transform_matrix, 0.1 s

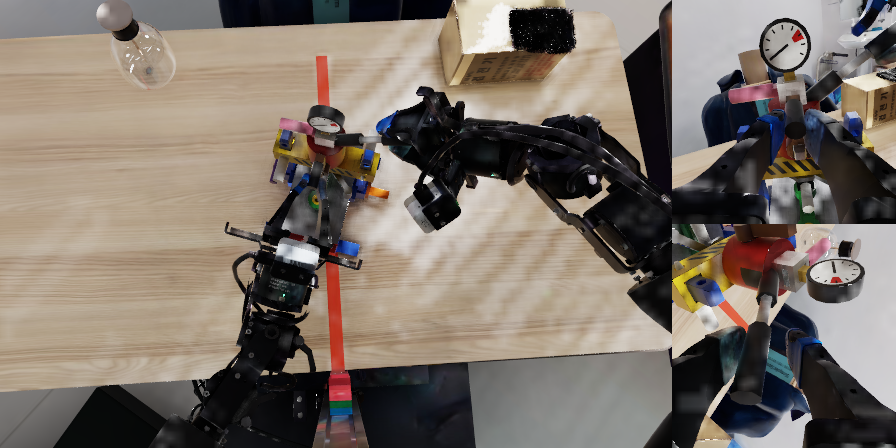R 371 -74 238, 40 72 -56, 31 47 83, 25. L 329 14 209, 93 -32 18, -29 -94 -18, 12. Camera 154 1 750, 22 -2 -98, -5 -100 1
right matrix: -0.864 0.306 0.401 0.371 0.503 0.473 0.723 -0.074 0.032 0.826 -0.562 0.238; gripper: 0.025
left matrix: -0.225 -0.291 0.930 0.329 -0.118 -0.939 -0.322 0.014 0.967 -0.182 0.177 0.209; gripper: 0.012

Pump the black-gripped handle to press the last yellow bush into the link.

right matrix: -0.867 0.305 0.393 0.373 0.497 0.476 0.726 -0.075 0.034 0.825 -0.564 0.237
left matrix: -0.201 -0.289 0.936 0.333 -0.118 -0.941 -0.316 0.015 0.972 -0.174 0.155 0.206; gripper: 0.000
